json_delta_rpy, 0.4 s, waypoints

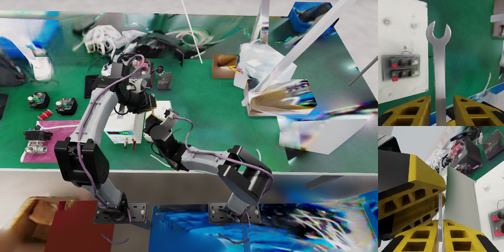R 332 106 210, 90 39 -18, 10 -59 -80, 3. L 372 110 221, 26 -56 -79, 3 -81 58, 21. Camera -110 -26 895, 51 -2 -86, 0 -100 2

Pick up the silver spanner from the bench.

{"right": {"position": {"x": -5.2, "y": -13.5, "z": -1.7}, "rotation": {"roll": -5.4, "pitch": -7.6, "yaw": 8.0}, "grip": 0.00}, "left": {"position": {"x": -1.1, "y": 11.4, "z": 24.0}, "rotation": {"roll": 1.7, "pitch": -7.0, "yaw": -9.4}}}
